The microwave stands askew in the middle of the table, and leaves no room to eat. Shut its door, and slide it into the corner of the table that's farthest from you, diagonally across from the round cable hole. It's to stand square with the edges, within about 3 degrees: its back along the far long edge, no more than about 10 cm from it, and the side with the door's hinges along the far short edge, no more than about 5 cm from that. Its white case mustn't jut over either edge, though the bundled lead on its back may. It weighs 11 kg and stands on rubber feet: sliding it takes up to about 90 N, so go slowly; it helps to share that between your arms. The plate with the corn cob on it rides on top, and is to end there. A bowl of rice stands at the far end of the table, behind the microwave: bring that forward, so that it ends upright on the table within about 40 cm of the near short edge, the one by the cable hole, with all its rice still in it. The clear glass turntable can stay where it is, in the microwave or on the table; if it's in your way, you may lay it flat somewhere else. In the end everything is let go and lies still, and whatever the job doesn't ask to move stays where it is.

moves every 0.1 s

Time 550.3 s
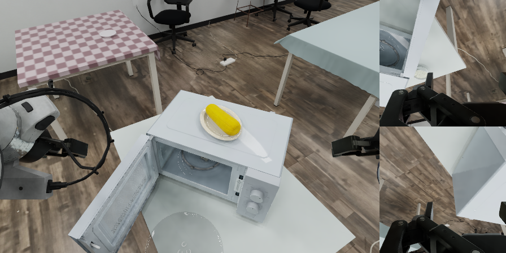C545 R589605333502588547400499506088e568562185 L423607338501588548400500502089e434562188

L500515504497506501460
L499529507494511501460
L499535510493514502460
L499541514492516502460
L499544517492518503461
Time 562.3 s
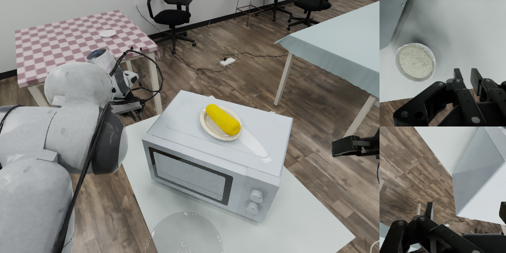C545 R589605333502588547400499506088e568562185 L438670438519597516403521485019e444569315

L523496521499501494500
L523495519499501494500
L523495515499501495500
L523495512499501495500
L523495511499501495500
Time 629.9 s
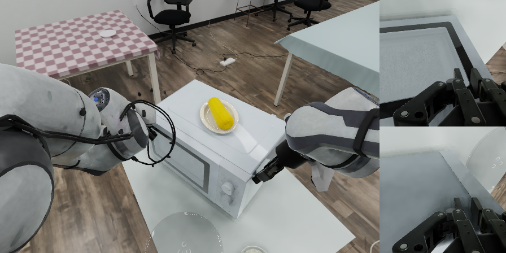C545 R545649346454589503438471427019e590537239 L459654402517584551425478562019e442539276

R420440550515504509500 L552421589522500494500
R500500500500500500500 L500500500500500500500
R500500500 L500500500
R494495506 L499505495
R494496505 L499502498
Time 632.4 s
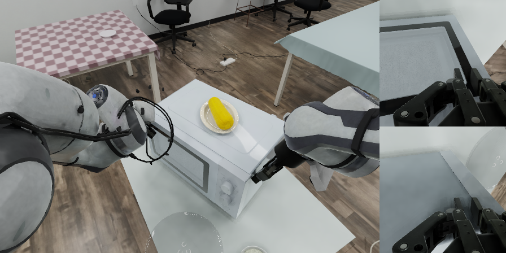C545 R545649346455589504437471428019e590537238 L458653403518585550426478563019e441540277

hold
R494496505501500499500 L505495507501501499500
R489492509502500499500 L509489515503501499500
R482486515504500500500 L514483523504501498500
R475481521505501501500 L519477530506501498500
R448459537511503505500 L540450558514501496500
R420437554516504509500 L560424585521501493500
R420437554516504509500 L560424585521501493500
R500500500500500500500 L500500500500500500500
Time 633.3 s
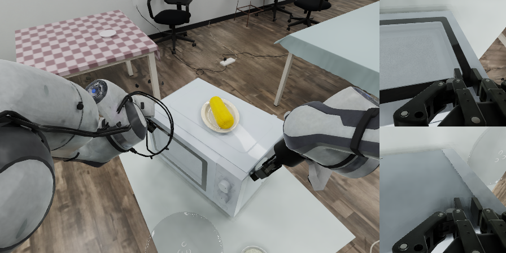C545 R544648348455589506435472430019e589537238 L458650407518583553426477563019e441540277

R500500500500500500500 L500500500500500500500
L501498501
L501496503
L501496503
L501496503
R500509493499499499500 L496508506500503500500
R499518487498499497500 L491519508498506500500
R493515493499499498500 L497516515499506500500
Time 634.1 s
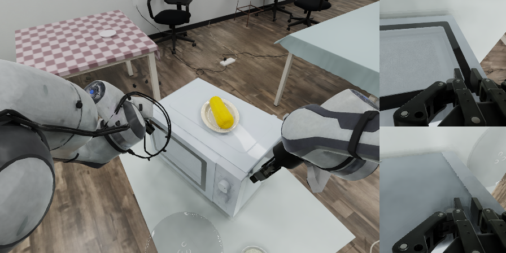C545 R544650346455589506434471430019e589537239 L457652406519584551427478565019e441540278

R488509503 L505510522501504499500
R486500509502500499500 L513502525502502498500
R485495512 L517497523503502498500
R482487517504500501500 L519491524504501498500
R476480523505501502500 L526484531506502497500
R450450544512503507500 L553457555512502494500
R424421564519505512500 L580430579518503490500
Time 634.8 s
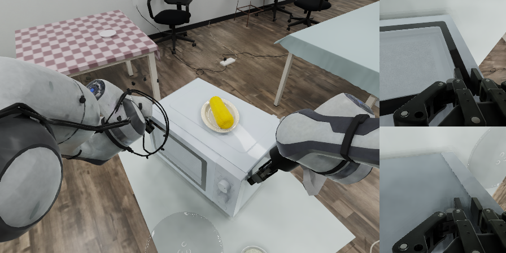C545 R542652346455589507434472431019e588537240 L457653410520584550428478566019e441541281

R424421564519505512500 L580431579518503490500
R500500500500500500500 L500500500500500500500
R500500500 L500500500
R496494506 L503505497
R495495505 L503505497
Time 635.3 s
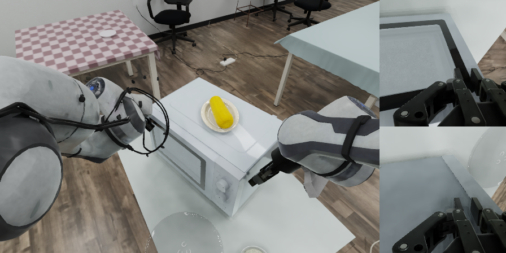C545 R543653346455589507432471433019e588537239 L457652411520584551428477566019e441541281

R495496503 L503505497
R495497502 L503505497
R496498502 L503505497
R498499501 L502504498
L501503499
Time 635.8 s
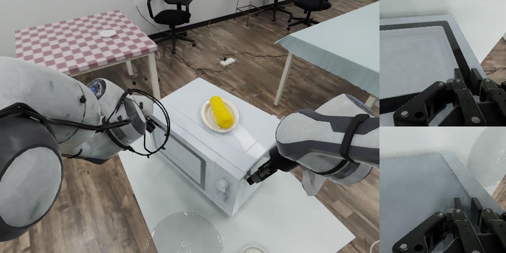C545 R542652346455589507433471431019e588537240 L458653410521584550428478566019e441541281

hold
hold
hold
hold
R496496506500501499500 L506494509502501500500
R490491512501502498500 L512489516502503499500
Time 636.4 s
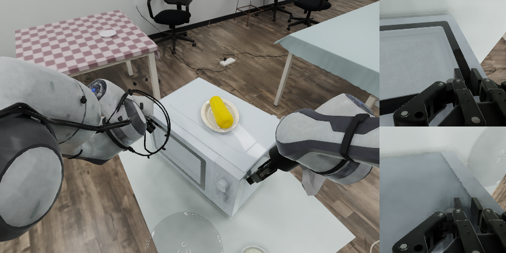C545 R542651347455589507433472431019e588537240 L458653410520584550428478566019e441541281

R484485518502502499500 L517484523504503498500
R477479523504503500500 L523478530505503498500
R451452543510505505500 L547453555512503495500
R426425563517507509500 L571428581518503492500
R426426563517506509500 L571428580518503491500
R500500500500500500500 L500500500500500500500
